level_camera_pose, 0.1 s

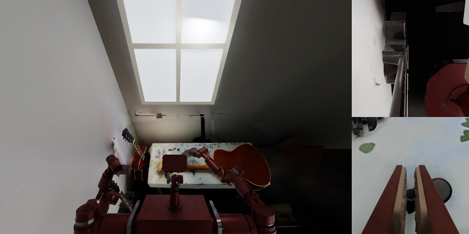R 95 1220 696, -29 78 55, 89 0 46, 4. L -417 1072 408, 0 100 2, 100 0 0, 74. Camera 1254, 0 71 70, 100 0 0
R524805424471578555589500546004 L396768352500600502600500500074

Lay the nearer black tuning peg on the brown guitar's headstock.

R524805424471578555589500546000
